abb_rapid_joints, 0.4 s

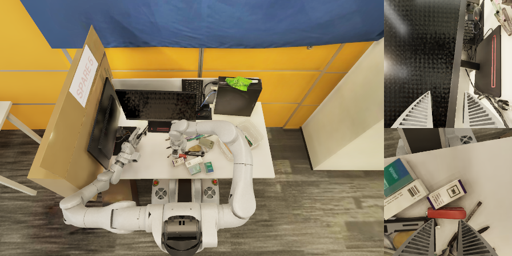R joints 19 -7 -128 -86 9 7 55, 474 27 88, 7 -1 -100, 18 98 0, 38. L joints 74 77 59 -96 15 -6 40, 592 287 148, 92 -39 -7, -14 -13 -98, 53. Camera -130 -25 1473, 49 -2 -87, -3 -100 1
T_ROB_R: MoveAbsJ [19.1,-7.2,-128.1,-86.4,9.0,7.1,54.7], vmax, fine, tool0;
T_ROB_R: g_MoveTo 38.5;
T_ROB_L: MoveAbsJ [73.6,77.1,58.9,-95.7,15.4,-5.9,39.5], vmax, fine, tool0;
T_ROB_L: g_MoveTo 53.4;

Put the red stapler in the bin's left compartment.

T_ROB_R: MoveAbsJ [16.4,-6.2,-129.3,-84.8,7.5,6.4,53.0], vmax, fine, tool0;
T_ROB_R: g_MoveTo 108.5;
